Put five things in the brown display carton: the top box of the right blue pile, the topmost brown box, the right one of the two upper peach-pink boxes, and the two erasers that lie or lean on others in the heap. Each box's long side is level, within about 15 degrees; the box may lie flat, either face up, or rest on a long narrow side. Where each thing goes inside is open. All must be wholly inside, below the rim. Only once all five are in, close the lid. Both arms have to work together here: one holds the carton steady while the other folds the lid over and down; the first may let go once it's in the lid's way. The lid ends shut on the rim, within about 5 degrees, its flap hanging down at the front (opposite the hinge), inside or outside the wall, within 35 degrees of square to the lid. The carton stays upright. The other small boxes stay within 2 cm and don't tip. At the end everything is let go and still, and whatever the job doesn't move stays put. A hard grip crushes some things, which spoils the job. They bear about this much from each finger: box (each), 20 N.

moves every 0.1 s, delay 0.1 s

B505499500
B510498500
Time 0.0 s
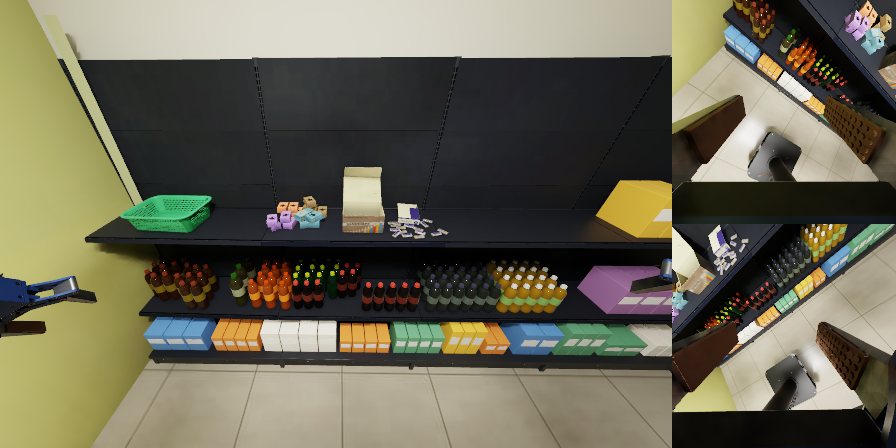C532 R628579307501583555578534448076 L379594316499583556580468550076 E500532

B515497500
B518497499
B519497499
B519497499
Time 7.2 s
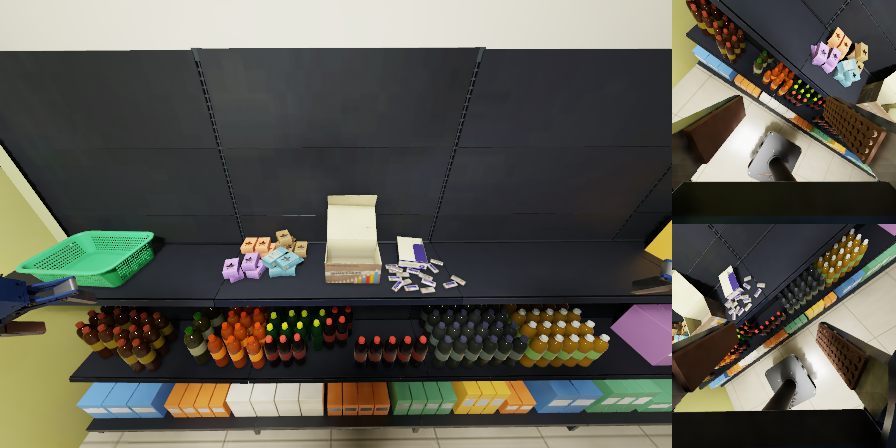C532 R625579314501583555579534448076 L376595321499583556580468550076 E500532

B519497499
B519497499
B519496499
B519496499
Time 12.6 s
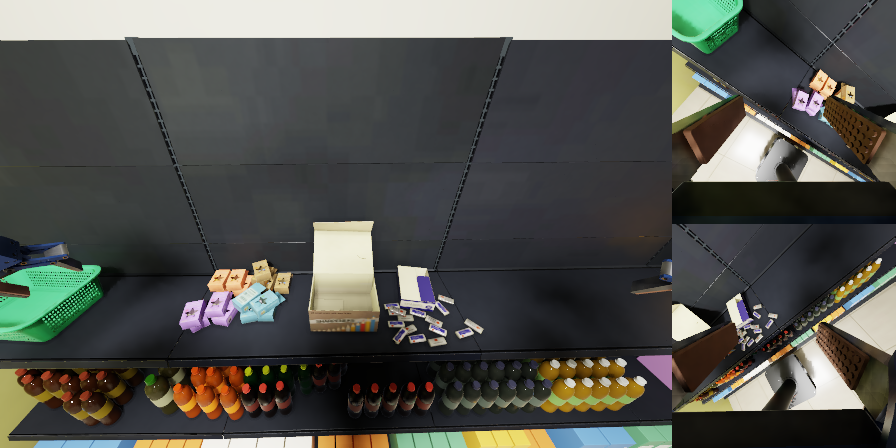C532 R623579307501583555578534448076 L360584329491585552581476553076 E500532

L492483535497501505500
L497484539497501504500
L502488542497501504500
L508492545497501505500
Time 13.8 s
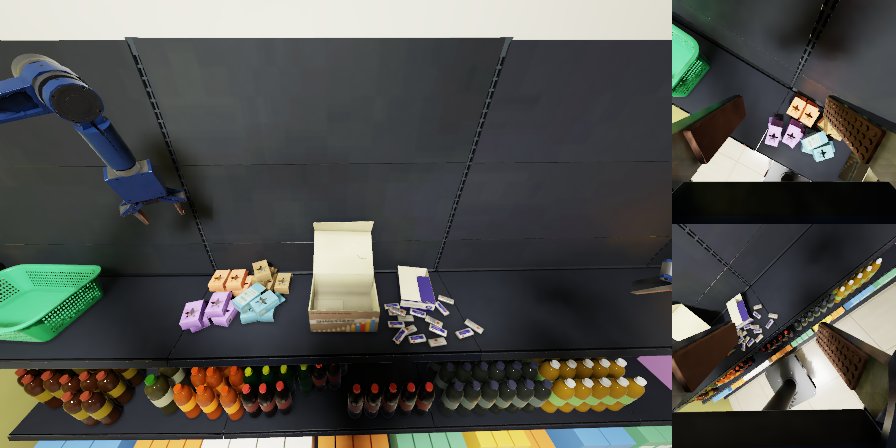C532 R623578307501583555578534448076 L383588389481589541587495550076 E500532

L548544529495503501500
L548546523496502500500
L548547517496503500500
L545547512496503500500
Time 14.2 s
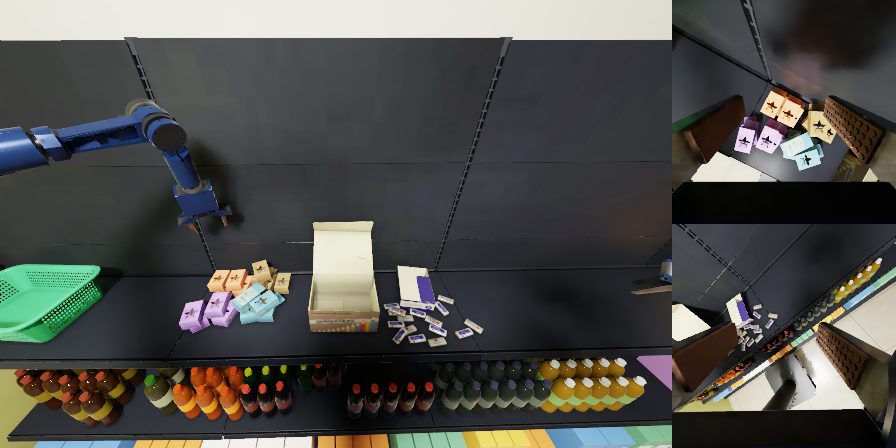C532 R623578307501583555578534448076 L403607400482591537588498547076 E500532

L542546507496502500500
L538542503496502500500
L534538501497502499500
L529533499
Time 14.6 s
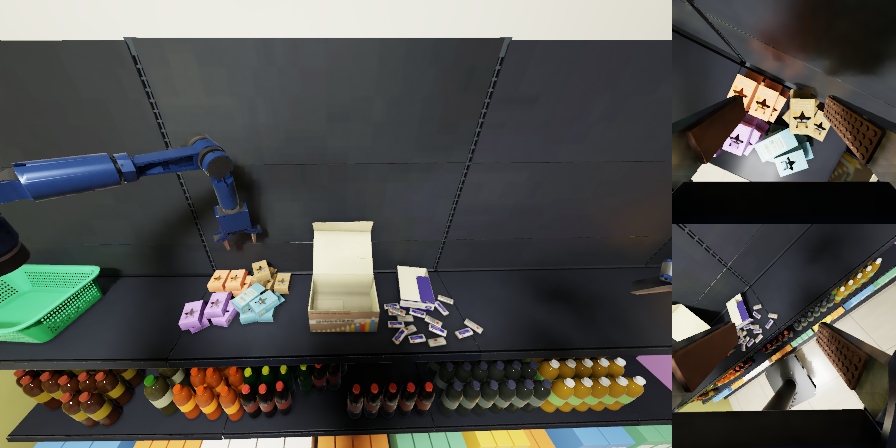C532 R623578307501583555578534448076 L418623403484593533590500544076 E500532

L523526498498501500500
L516518497
L509510498
L504504499
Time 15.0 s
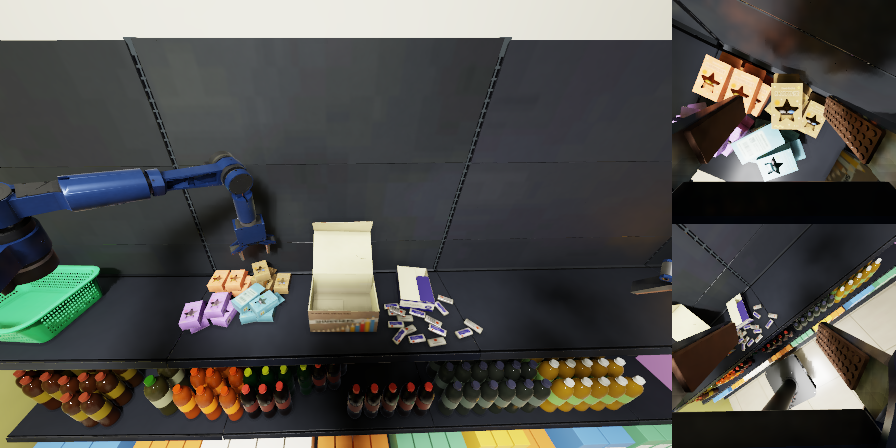C532 R623578307501583555578534448076 L426633402485594531590500543076 E500532

L501501500
hold
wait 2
L500506500499500499495
L500511500499500499495
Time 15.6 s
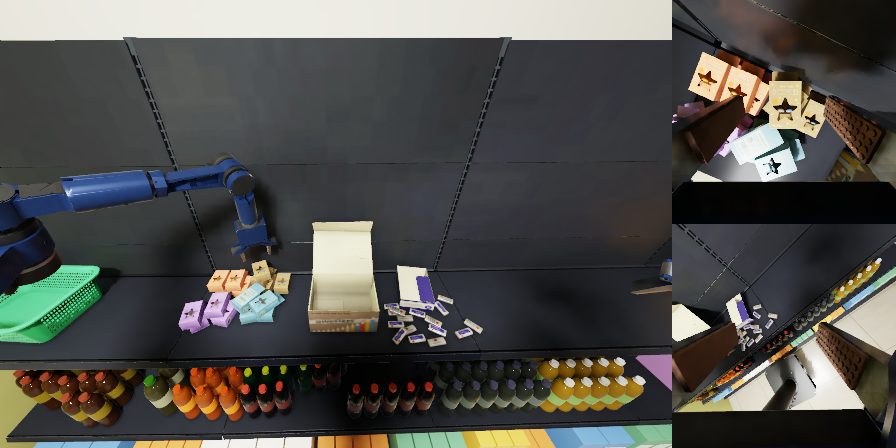C532 R623578307501583555578534448076 L427634402485594531590500544075 E500532

L500513499499500500495
L501514499500500500495
L501514500500500500495
L500514499
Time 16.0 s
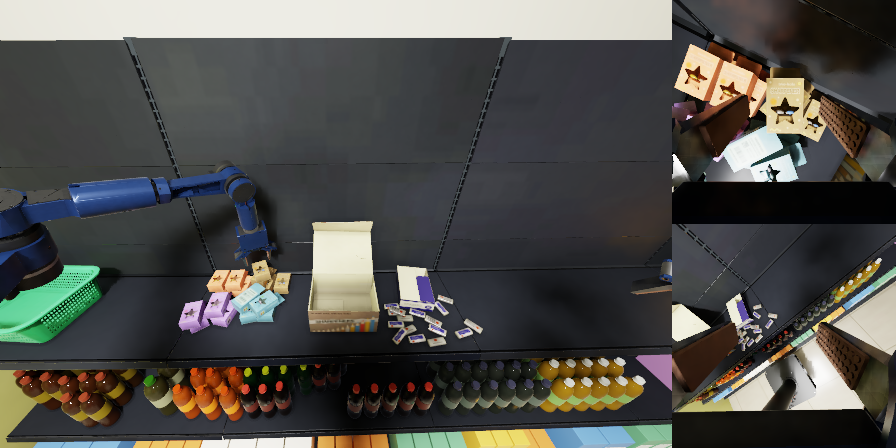C532 R623578307501583555578534448076 L427640402486594530590500544066 E500532

L501514499
L500509499
L500509500
L500512500
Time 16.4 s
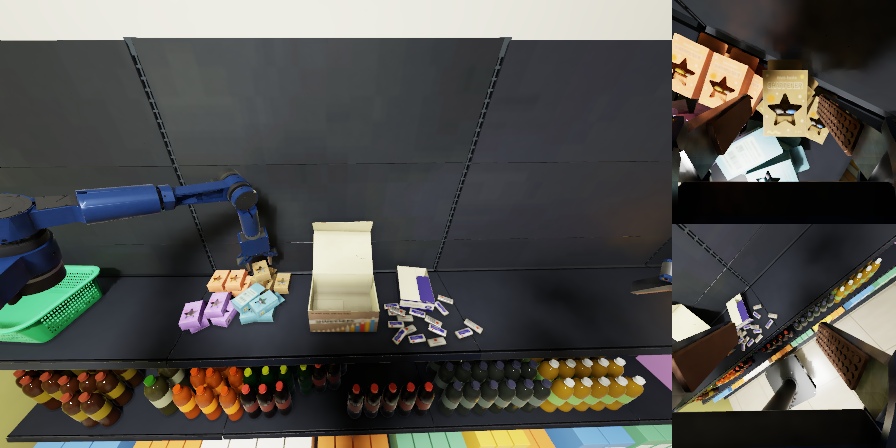C532 R623578307501583555578534448076 L427645402485594530590500543066 E500532

L500514499
L500513500
L500507500500500500495
L500501499500500500495
